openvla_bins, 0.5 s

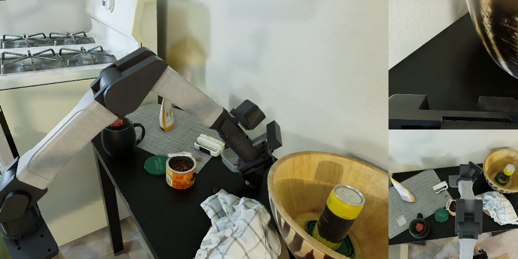R 183 153 714, 67 70 25, -22 52 -83, 20. Camera 503, 6 -85 -52

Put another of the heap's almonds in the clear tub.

129 128 128 128 129 128 70
